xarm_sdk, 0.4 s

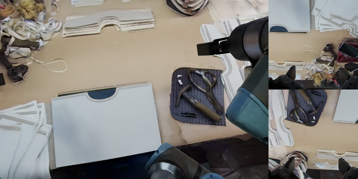R 369 -291 429, 50 0 -87, -3 100 -2, 88. L 373 304 430, 49 1 -87, 1 100 2, 87. Camera 114 -23 899, 35 -6 -94, -18 -98 0
right.set_servo_cartesian([369.3, -290.7, 429.3, -178.8, 29.7, -177.9])
right.set_gripper_position(850)
left.set_servo_cartesian([373.1, 304.2, 430.2, 178.7, 29.3, 178.7])
left.set_gripper_position(847)

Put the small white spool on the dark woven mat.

finish()
